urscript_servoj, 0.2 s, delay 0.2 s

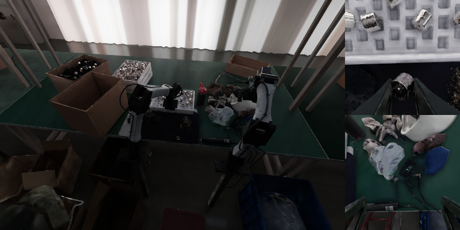R joints -13 76 98 -84 -6 -11, 275 -348 305, 48 0 -88, 0 -100 0, 98. L joints -30 110 83 -47 -11 -28, 382 123 78, 33 2 -94, 0 -100 -2, 29. Camera -490 0 918, 69 9 -72, 13 -99 0
servoj([-0.2193, 1.3325, 1.7133, -1.4582, -0.1051, -0.1892]) # right
rq_move(0) # right
servoj([-0.5199, 1.9130, 1.4524, -0.8242, -0.1836, -0.4863]) # left
rq_move(179) # left

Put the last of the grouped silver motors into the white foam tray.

servoj([-0.4845, 2.2173, 1.9834, -0.8900, -0.0324, -0.4297]) # left
rq_move(255) # left
